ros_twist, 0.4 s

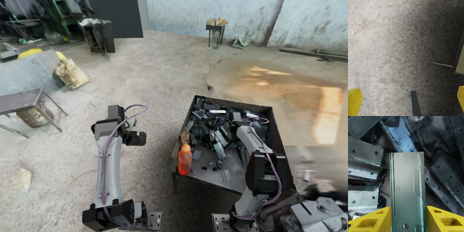R 395 -314 134, 30 -41 -86, -72 -69 8, 33. L 273 275 294, 44 1 -90, 2 -100 0, 94. Camera -104 42 845, 70 4 -71, 4 -100 -2

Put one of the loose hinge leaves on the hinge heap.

right_twist: {linear: {x: 0.209, y: 0.074, z: 0.027}, angular: {x: -0.02, y: -0.20, z: 0.59}}
right_gripper: {position: 0.000}
left_twist: {linear: {x: 0.000, y: 0.000, z: 0.000}, angular: {x: 0.00, y: 0.00, z: 0.00}}
left_gripper: {position: 0.094}
